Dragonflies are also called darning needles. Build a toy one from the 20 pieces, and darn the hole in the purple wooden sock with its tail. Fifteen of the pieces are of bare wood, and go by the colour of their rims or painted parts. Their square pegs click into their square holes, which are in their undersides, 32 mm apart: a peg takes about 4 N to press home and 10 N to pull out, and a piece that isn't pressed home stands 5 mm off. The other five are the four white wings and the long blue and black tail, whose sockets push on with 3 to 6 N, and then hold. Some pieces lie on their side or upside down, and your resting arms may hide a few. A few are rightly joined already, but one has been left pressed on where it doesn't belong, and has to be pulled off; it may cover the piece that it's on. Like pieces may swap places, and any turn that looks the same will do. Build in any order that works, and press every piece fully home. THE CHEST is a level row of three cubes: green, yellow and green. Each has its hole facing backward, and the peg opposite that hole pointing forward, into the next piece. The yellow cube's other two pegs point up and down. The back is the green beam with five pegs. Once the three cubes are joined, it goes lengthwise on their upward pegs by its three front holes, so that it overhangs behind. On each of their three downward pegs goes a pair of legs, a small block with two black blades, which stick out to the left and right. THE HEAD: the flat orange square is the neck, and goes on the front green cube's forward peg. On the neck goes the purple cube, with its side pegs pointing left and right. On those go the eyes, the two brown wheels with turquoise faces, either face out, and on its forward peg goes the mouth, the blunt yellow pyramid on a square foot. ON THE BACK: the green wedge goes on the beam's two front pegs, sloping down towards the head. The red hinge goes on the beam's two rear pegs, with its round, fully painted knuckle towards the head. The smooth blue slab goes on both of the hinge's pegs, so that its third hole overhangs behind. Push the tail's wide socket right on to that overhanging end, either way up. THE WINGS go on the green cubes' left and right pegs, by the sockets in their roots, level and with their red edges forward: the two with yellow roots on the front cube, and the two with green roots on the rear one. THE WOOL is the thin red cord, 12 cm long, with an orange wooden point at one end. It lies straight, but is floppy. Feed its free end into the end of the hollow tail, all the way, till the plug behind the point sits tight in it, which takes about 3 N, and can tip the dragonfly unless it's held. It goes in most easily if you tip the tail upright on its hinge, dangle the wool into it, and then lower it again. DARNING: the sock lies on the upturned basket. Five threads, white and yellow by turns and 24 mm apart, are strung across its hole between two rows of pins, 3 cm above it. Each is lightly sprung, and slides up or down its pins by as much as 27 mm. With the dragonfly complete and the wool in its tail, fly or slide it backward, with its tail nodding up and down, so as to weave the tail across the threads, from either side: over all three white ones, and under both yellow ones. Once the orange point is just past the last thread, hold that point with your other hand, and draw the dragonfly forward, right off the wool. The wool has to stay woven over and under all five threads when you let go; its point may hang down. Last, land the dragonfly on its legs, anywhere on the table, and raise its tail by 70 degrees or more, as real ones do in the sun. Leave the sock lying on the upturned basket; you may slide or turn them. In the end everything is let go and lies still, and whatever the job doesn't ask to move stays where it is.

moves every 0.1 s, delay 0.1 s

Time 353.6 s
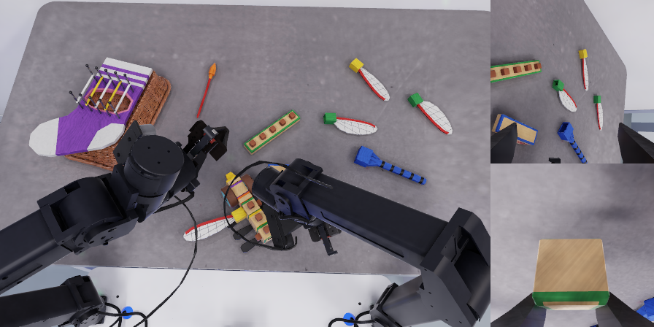C567 R544688308544589516467499594031 L489638320551550570555418519065

R487488562498485501490
R487491563498485501490
R488497565499485500490
R489501566500486499490
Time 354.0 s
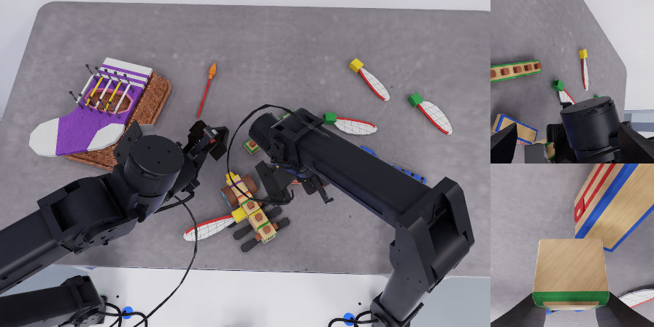C567 R539685333539589522451500587031 L489638320551550570555418519065

R490505558500487498490
R490506550500489498490
R492506538500491498490
R494505531500493499490
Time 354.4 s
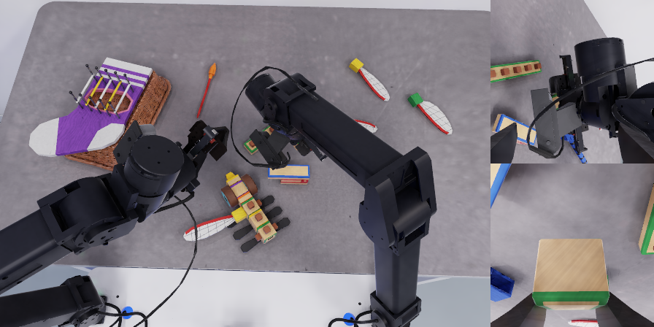C567 R536687350538588527441500581031 L489638320551550570555418519065

R496504521500495499490
R498504514500497500490
R499504507
R500503504
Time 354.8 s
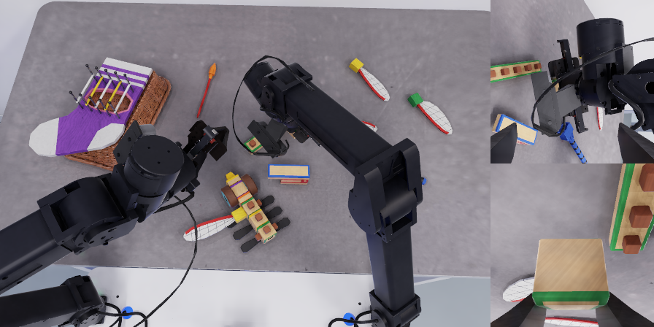C567 R535687355537588529437501578031 L489638320551550570555418519065

R500503503
R499503502
R499503502
R500503502
R499503502
R499503502
R500503502
R500503502
R500503502
R500503502
R499503502
R499502501
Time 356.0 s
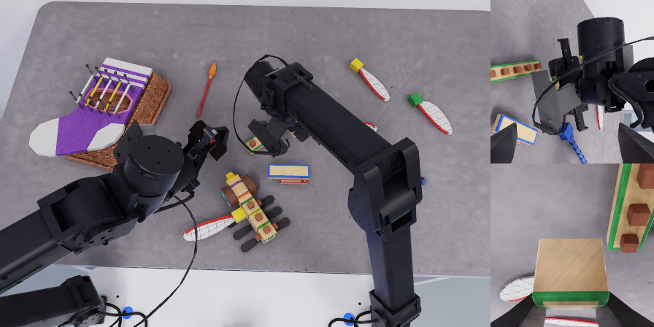C567 R536687356538588529437501578031 L489638320551550570555418519065

hold
hold
R496503506
R493505511
R489510517500499499490
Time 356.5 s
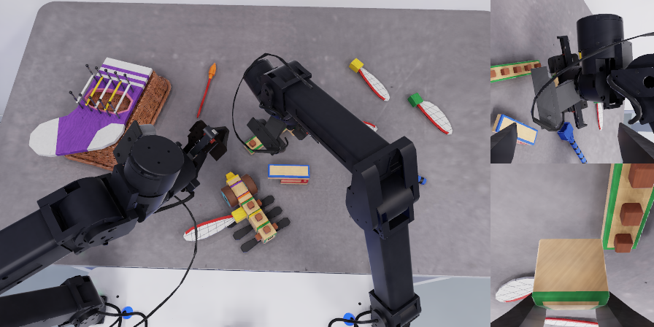C567 R534688358537588530437500578031 L489638320551550570555418519065

R487512522
R489513519
R492512513
R497510506
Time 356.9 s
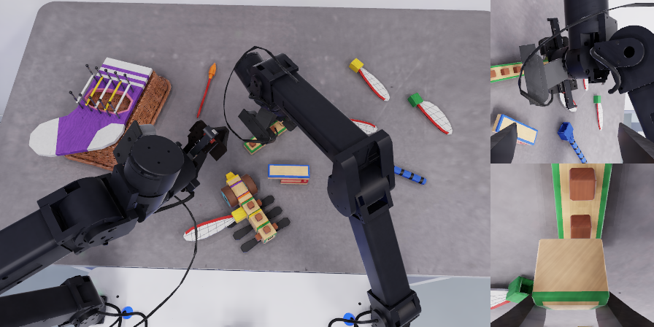C567 R529693366537588531437500578031 L489638320551550570555418519065

R500509502
R501505500
R501503500
R501502500
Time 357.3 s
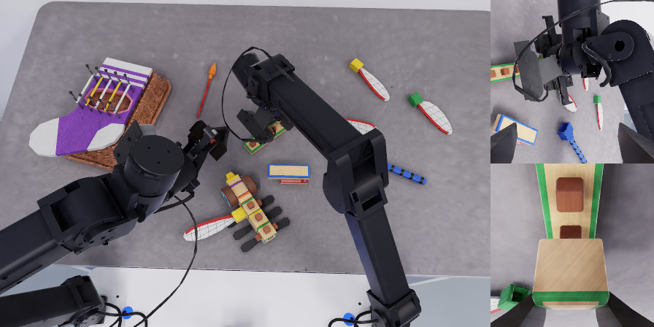C567 R529694366537588530437500578031 L489638320551550570555418519065

hold
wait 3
R500503501500499499490
R501505501500499498490
R500505501
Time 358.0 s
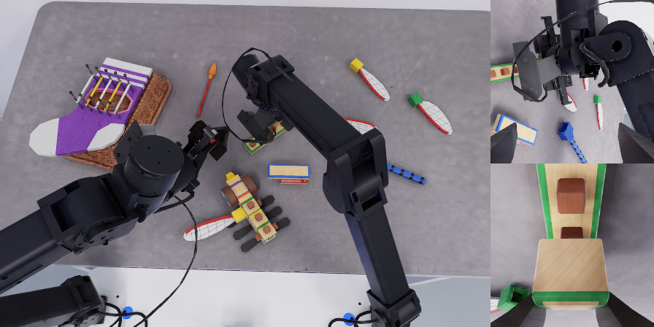C567 R530695367538587530436501577031 L489638320551550570555418519065

R500504500
R499503500
R499503500
R499504499
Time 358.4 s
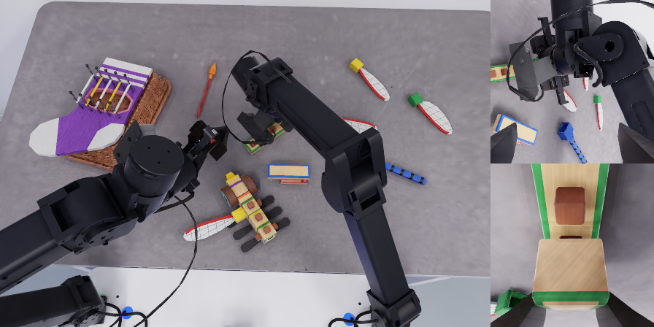C567 R530697367539587530436502577031 L489638320551550570555418519065

R499506498
R499504499
R499503499
R499503499
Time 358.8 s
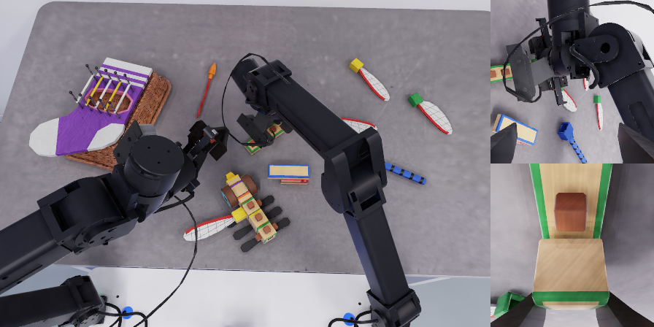C567 R530698367540586531436502577031 L489638320551550570555418519065

R499503499
R500503499
R499503499
R499503499
R499503499
R500503499
R499503499
R499503499
R499502499
R499503499
R499503499
R499502499
R499503499
R499503499
R500503499
R499503499
R499506498498500502490
R499510497497499502490
R499513496497499502490
R498516494495499503490
R498518493494500503490
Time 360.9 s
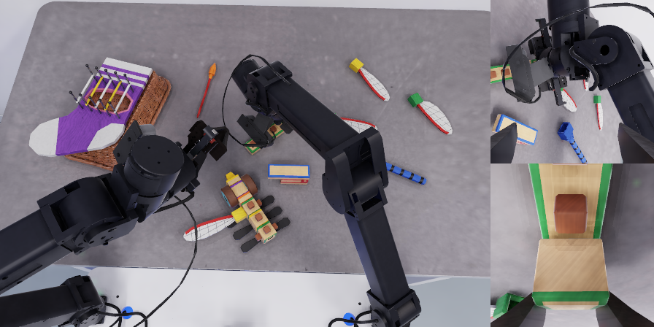C567 R530698367539586532436501576031 L489638320551550570555418519065

R498518492493500503490
R497521490492500503490
R497523489491500503490
R497523489491500503490
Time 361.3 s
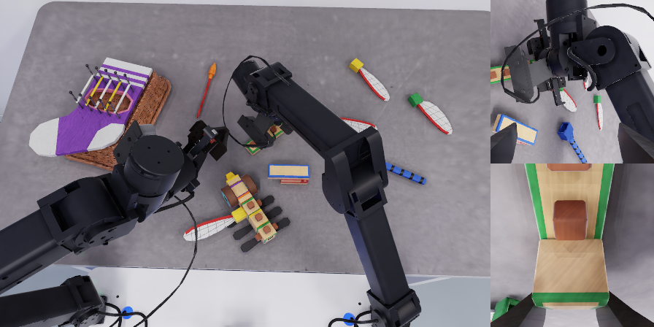C567 R530699367539587531436502576031 L489638320551550570555418519065

R496526487490500504490
R496529485489500504490
R496530484489500504490
R495532483488500504490
R495535481487500505490
R495536481486500505490
R495539479485500505490
R494541477484500505490
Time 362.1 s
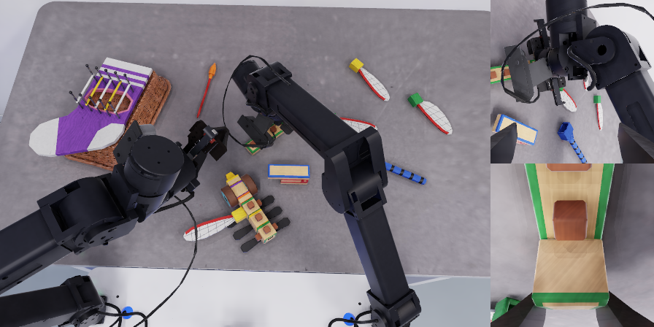C567 R530699367539587531436502576031 L489638320551550570555418519065

R494542476484500506490
R494544474483500506490
R494548472481500506490
R494548472481500506490
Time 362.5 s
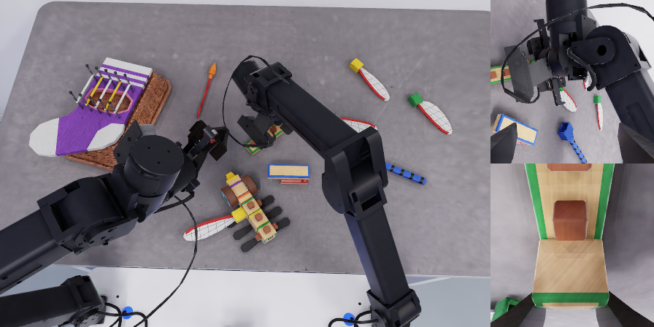C567 R530699367539587531436502576031 L489638320551550570555418519065

R500500500500500500490
hold
R501508497
R501508497
R502498496
R503488496498501500490
R511483487498510502490
R517481480500518505490
R524483473501526507490
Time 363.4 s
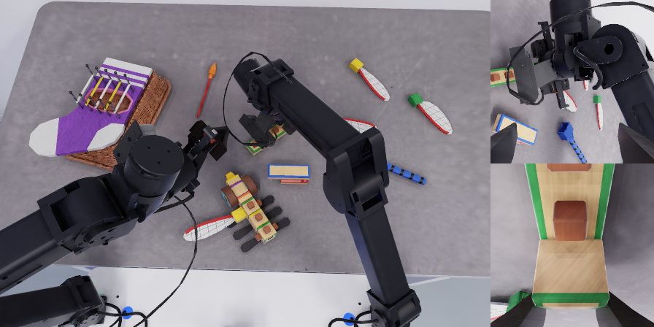C567 R534695361541588524446502584031 L489638320551550570555418519065

R526487470502531509490
R527490468502533509490
R526490468503533509490
R526489468503533509490
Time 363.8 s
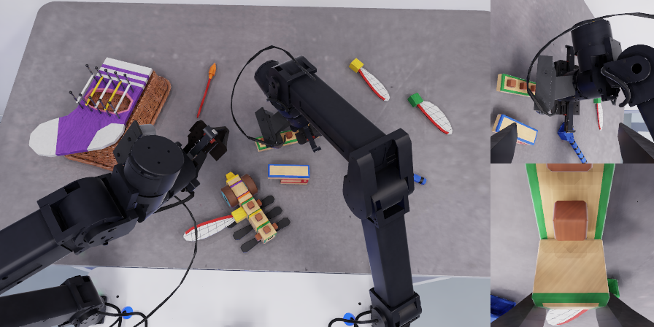C567 R544693351540591511478497598031 L489638320551550570555418519065

R525490468503533510490
R525490469503533510490
R524490470503533510490
R521491469502533509490
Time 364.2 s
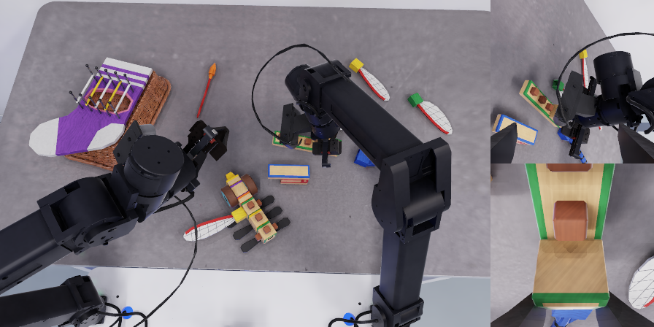C567 R554690339532595499520495598031 L489638320551550570555418519065

R518493468502533508490
R512495466500533506490
R509496466499533506490
R503498465498533504490
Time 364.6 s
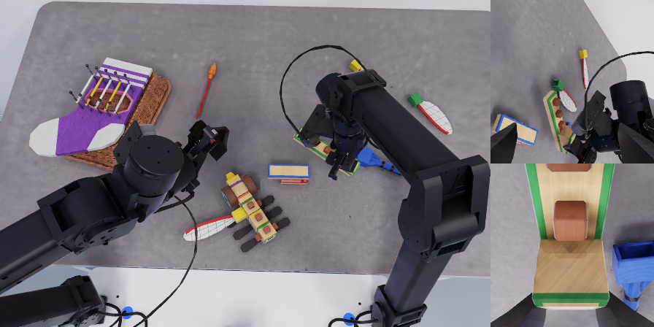C567 R560689326522597488557498582031 L489638320551550570555418519065

R499498464497533503490
R494500463495533501490
R492500463494534500490
R488502463492533499490
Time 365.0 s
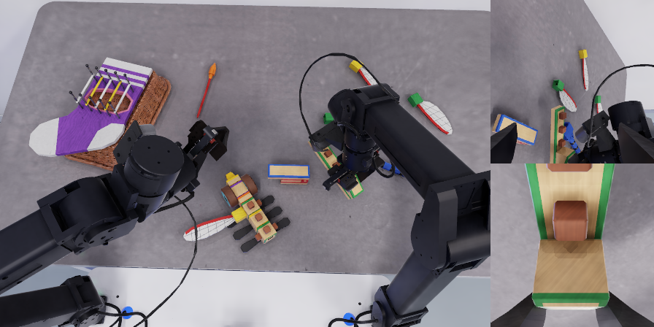C567 R558691311512595472588503548031 L489638320551550570555418519065

R485502463491533498490
R482503462491533498490
R481503461491533497490
R482504467492529498490
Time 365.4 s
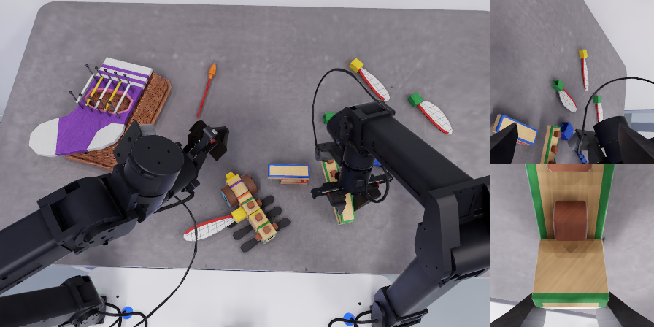C567 R553693299502591459599504514031 L489638320551550570555418519065

R484505472493525498490
R489510481496519499490
R492514487497514499490
R495513495499507499490
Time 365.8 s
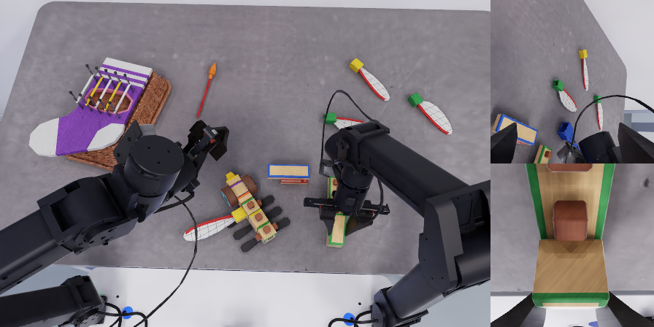C567 R549698291492588452599503488031 L489638320551550570555418519065

R497511499501503500490
R498506500
R498505500
R498505501
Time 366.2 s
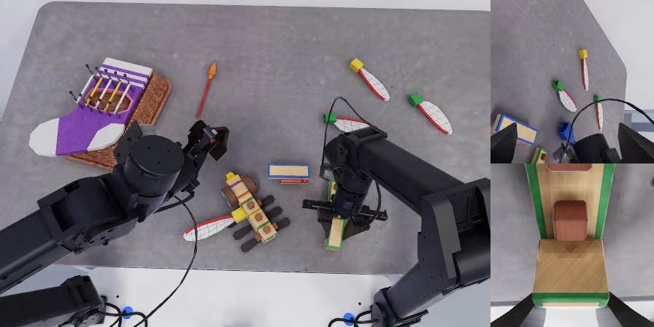C567 R548699290491588452599502486031 L489638320551550570555418519065

R498505501
R498505501
R498505501
R498505500
R498505500
R498505500
R498503501
R498503501
R498503500
R498503500
R498497500
R498496500
R498497500
R499497500
R499497500
R499499500
R499501500
hold
R500500500500500500490
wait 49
R500500500500500500515
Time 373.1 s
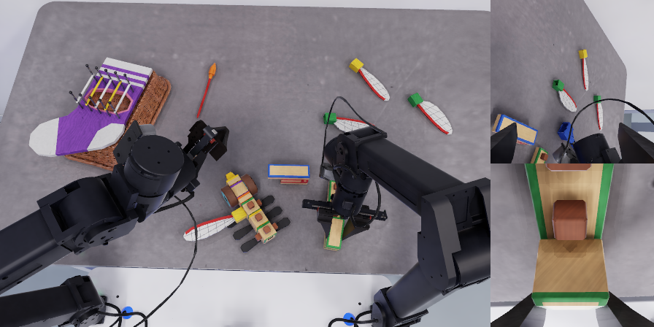C567 R548699291491588453599502486032 L489638320551550570555418519065

R500500500500500500515
R500499500500500500511
hold
hold
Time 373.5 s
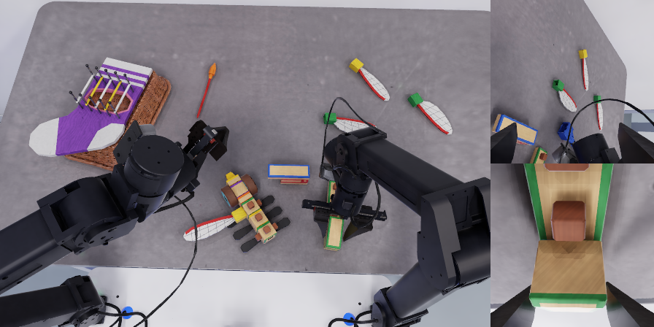C567 R548699291491588453599503486045 L489638320551550570555418519065

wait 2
R501494502
R501489505
R502485507
R503483507
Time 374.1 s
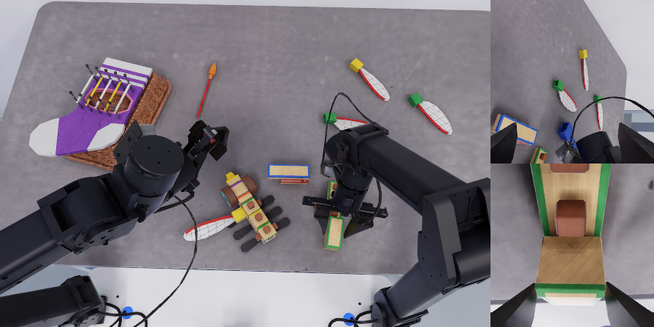C567 R548696293491588453599503485045 L489638320551550570555418519065

R503484506
R503486505
R502489505499503499500
R500491506500507498500
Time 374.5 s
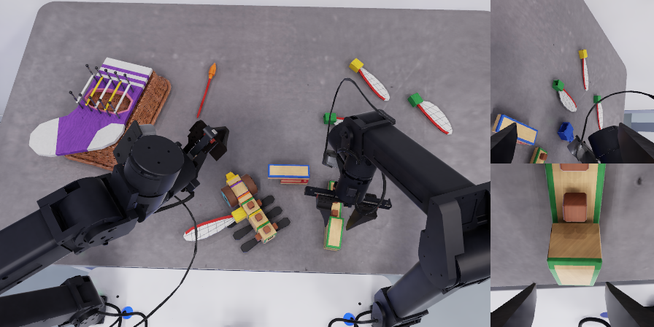C567 R548691296489588454599503483045 L489638320551550570555418519065

R497489510501514498512
R494486513501520498512
R492483517502526497507
R490481520503529497500
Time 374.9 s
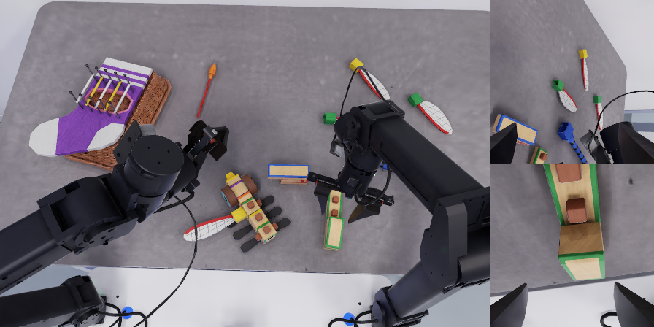C567 R547686301482589459593501463056 L489638320551550570555418519065

R490483521503530497500
R490487521502531498500
R489493523501532499500
R489496525501532500500
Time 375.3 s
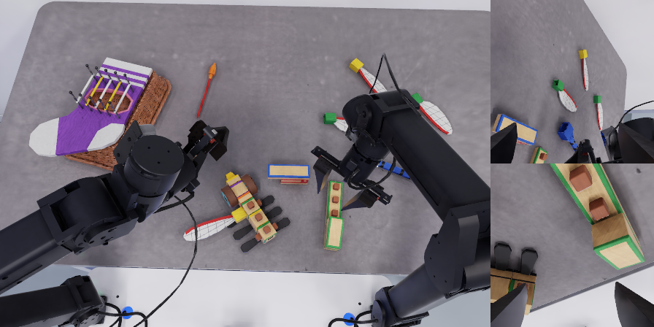C567 R543682309471591470572501431057 L489638320551550570555418519065

R489501526500532501500
R490504527500532501500
R490510526499531502500
R490515526499531504500
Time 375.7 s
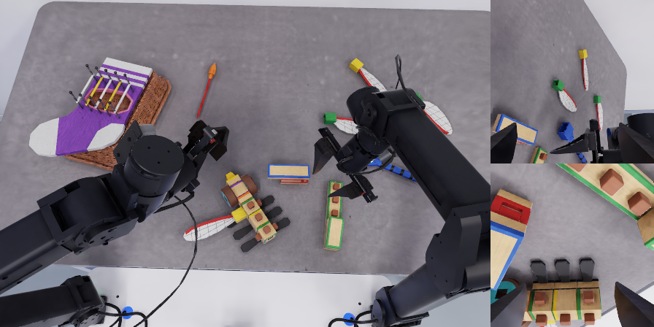C567 R540683318460590484540501408057 L489638320551550570555418519065

R490516524499528504500
R491515523499525503500
R493512519499520503500
R495511515499515502500
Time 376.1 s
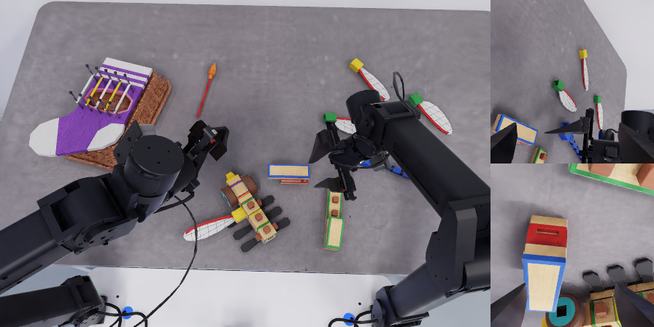C567 R537689326452588497508500400057 L489638320551550570555418519065

R496507510500510502500
R497505507500507501500
R498502505500504500500
R499501503
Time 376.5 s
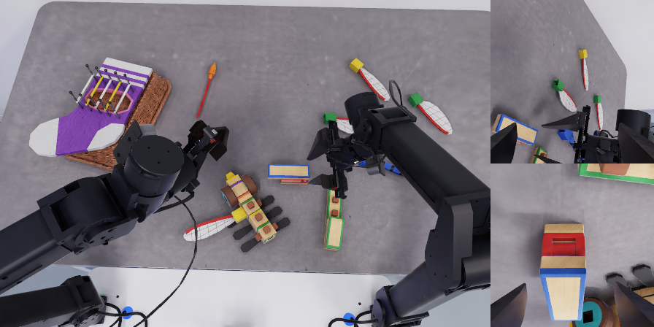C567 R537691328451587500500500400057 L489638320551550570555418519065

hold
hold
hold
hold
hold
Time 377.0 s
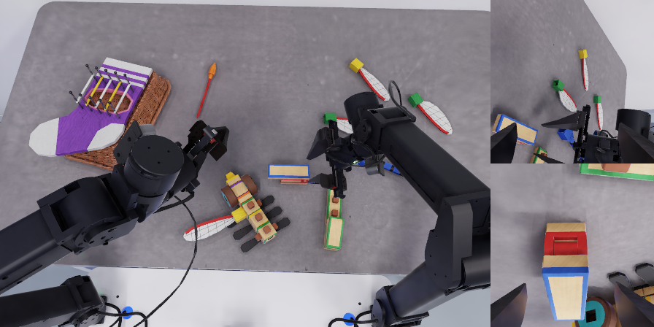C567 R536691328451587500499500400057 L489638320551550570555418519065

hold
hold
R498503501
R496506502
R492510502500499501500
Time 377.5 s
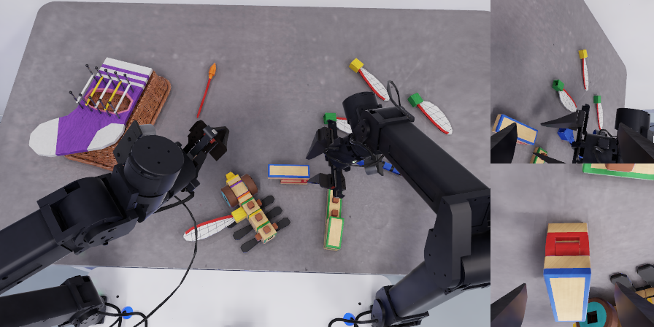C567 R535692328451587500500500400057 L489638320551550570555418519065

R490513503
R491512502
R493510501
R492513500
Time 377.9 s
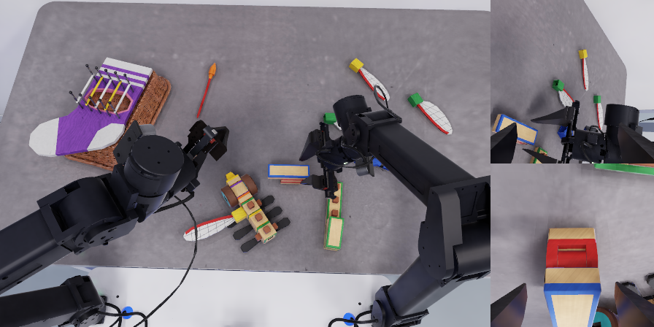C567 R532697329451587500500500400057 L489638320551550570555418519065

R490516500
R491515501
R493512501
R496506501
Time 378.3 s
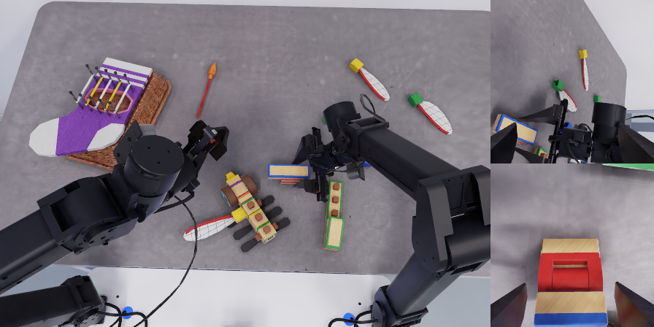C567 R529702329450587499500500400057 L489638320551550570555418519065

R499502500
R500501500500500500460
R500501500500500500460
R500500500500500500472
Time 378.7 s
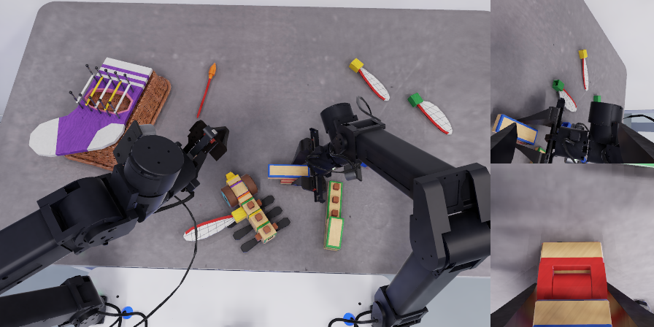C567 R529702329450587500500500400031 L489638320551550570555418519065

R500500500500500500485
R500500500500500500485
R500500500500500500485
R500498500
R500496500
R500490500
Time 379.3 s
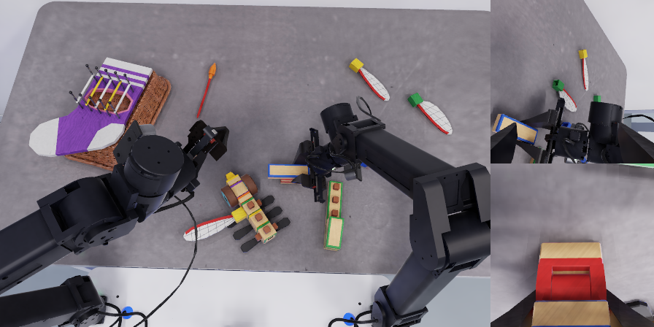C567 R529702329451587500500500400031 L489638320551550570555418519065

R500484500
R500478499
R500476499
R500484498
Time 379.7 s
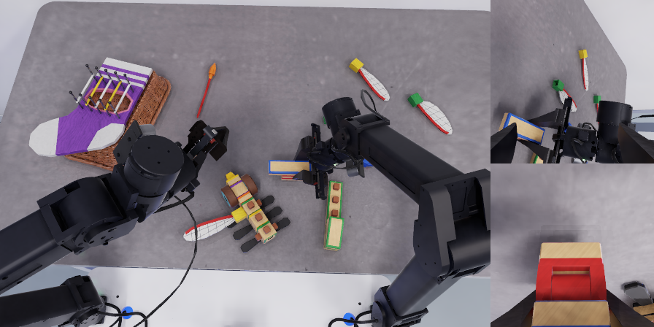C567 R529696329451587500500501400031 L489638320551550570555418519065

R500493498
R500498498
hold
hold
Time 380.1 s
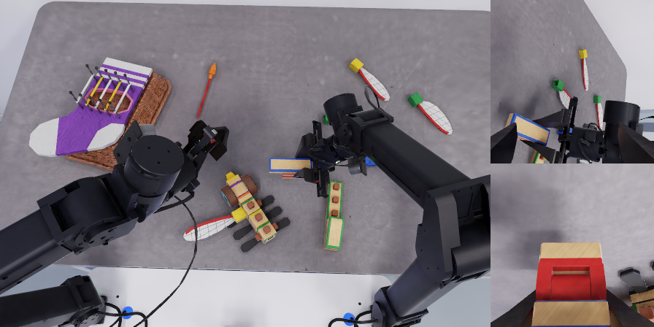C567 R529694329451587500500500400031 L489638320551550570555418519065

hold
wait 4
R501499499501496501490
R502498497502492502490
R505497495504485503490
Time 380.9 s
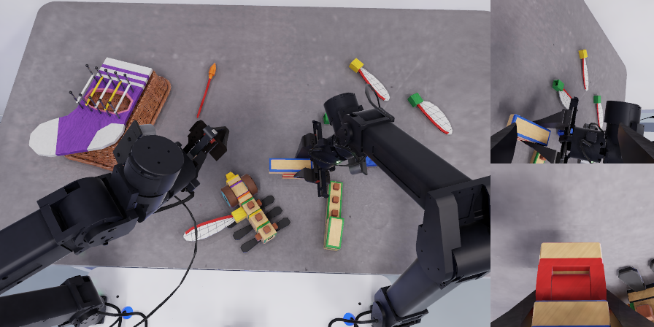C567 R529693329450587499504501400031 L489638320551550570555418519065

R507497492506479503490
R509497490507474504490
R510496488508470504490
R511496487509468505490
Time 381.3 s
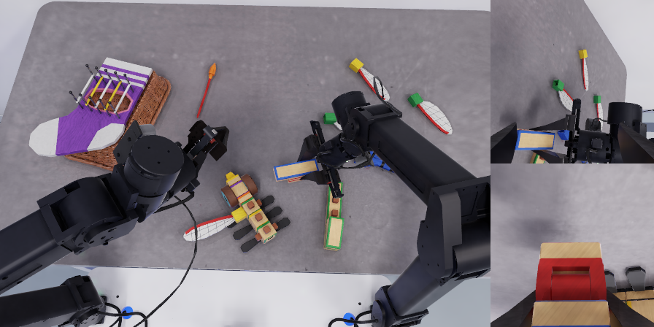C567 R532691325448585490537512408031 L489638320551550570555418519065

R510496487509468505490
R511496487509468505490
R511495487509468505490
R511495486508468505490
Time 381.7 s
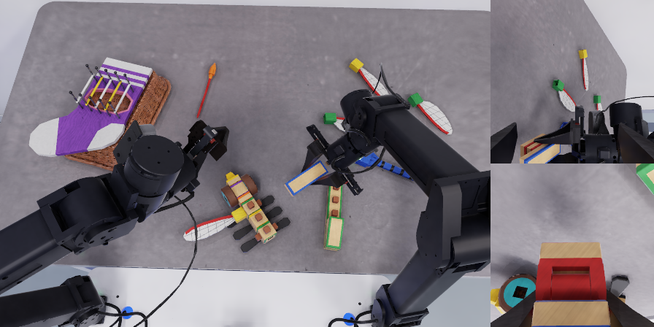C567 R536689321449584480568524431031 L489638320551550570555418519065

R511496486508467505490
R512497486509467505490
R513497487509468505490
R513496487509468504490
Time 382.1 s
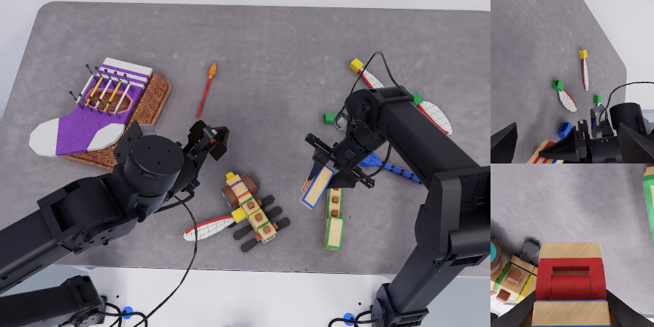C567 R539687317453584471585534461031 L489638320551550570555418519065

R513496487509468504490
R513496487508468504490
R513496487508467505490
R512495488509467505490
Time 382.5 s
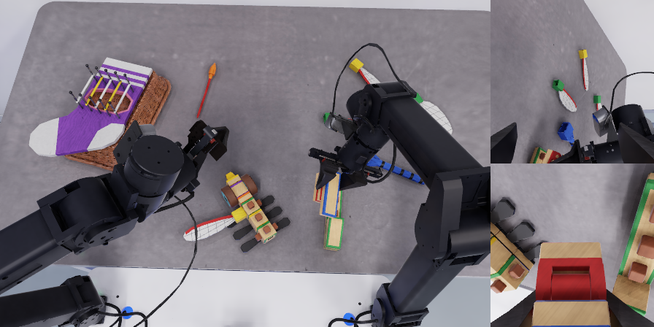C567 R543685312462585464591540500031 L489638320551550570555418519065

R512495488509467505490
R511495489509468504490
R511496489509468504490
R511497490508467503490
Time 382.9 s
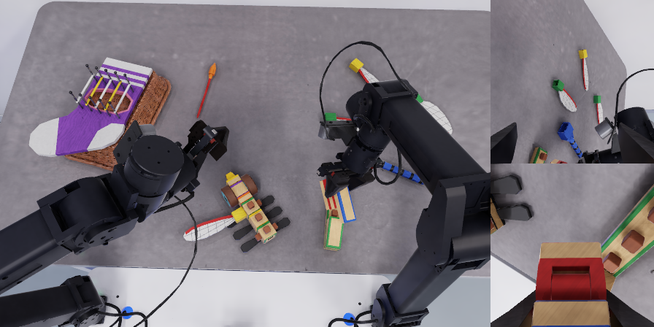C567 R547683309473589462582542540031 L489638320551550570555418519065

R511498491508467502490
R510499493508467501490
R510499495507468501490
R509501497507468500490
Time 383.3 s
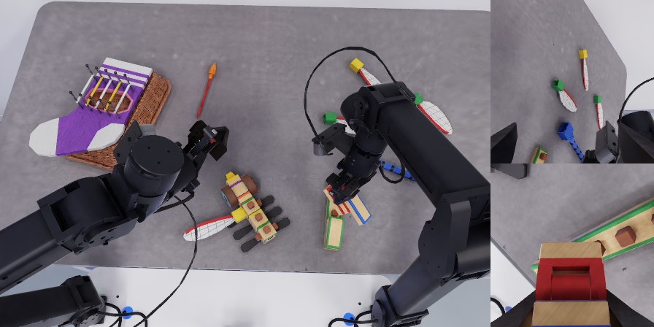C567 R552683306489593465554535576031 L489638320551550570555418519065

R509501498507467499490
R508502501508467498490
R508502503508468497490
R508503504508468497490
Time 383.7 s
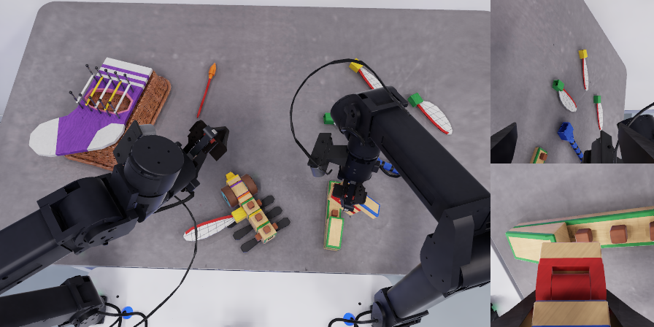C567 R554683306504596472525526593031 L489638320551550570555418519065

R507504505508468497490
R507504505508468497490
R507504505508468497490
R507503505509468497490
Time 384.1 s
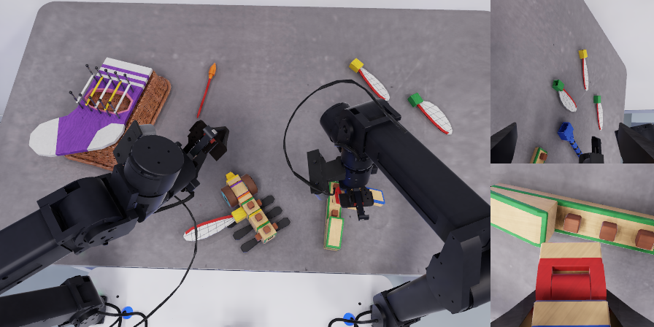C567 R558684307518598489483514597031 L489638320551550570555418519065

R506503506509468497490
R506503506509468497490
R505504507508468497490
R505503507508468496490
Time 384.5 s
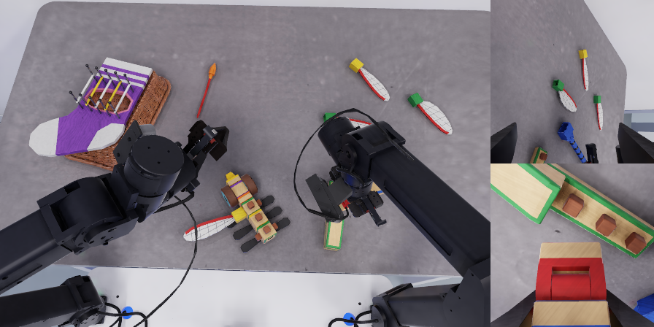C567 R560685308522597506451506587031 L489638320551550570555418519065

R505503507509468496490
R505503507509468496490
R504503507509468497490
R504502508509468497490
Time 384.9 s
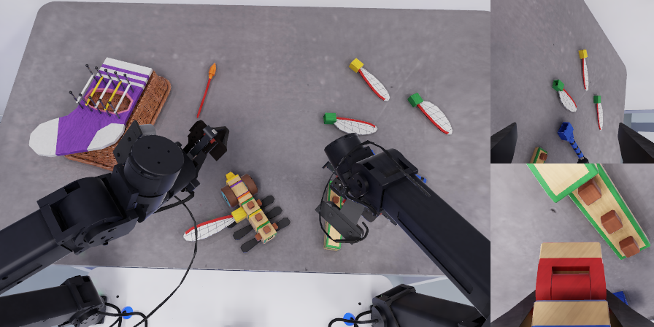C567 R563686310520594527419500558031 L489638320551550570555418519065

R504502508509468496490
R503502507509471496490
R502502506507474497490
R500501506506479498490
